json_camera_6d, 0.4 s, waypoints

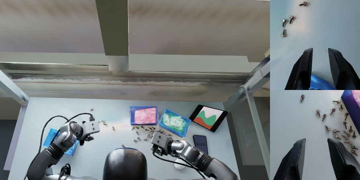R 87 253 921, -62 15 77, 36 -82 45, 31. L -200 213 939, 36 35 86, 26 85 -45, 23. Camera 1031, 2 -45 -89
{"right": {"position": [0.087, 0.253, 0.921], "rotation": [-0.701, -0.551, -0.454, 0.355, -0.821, 0.447], "gripper": 0.031}, "left": {"position": [-0.200, 0.213, 0.939], "rotation": [0.896, -0.389, -0.215, 0.261, 0.852, -0.454], "gripper": 0.023}}

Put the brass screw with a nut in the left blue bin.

{"right": {"position": [0.167, 0.240, 0.900], "rotation": [-0.545, -0.622, -0.563, 0.488, -0.781, 0.390], "gripper": 0.032}, "left": {"position": [-0.129, 0.247, 0.968], "rotation": [0.922, -0.262, -0.287, 0.102, 0.876, -0.472], "gripper": 0.024}}
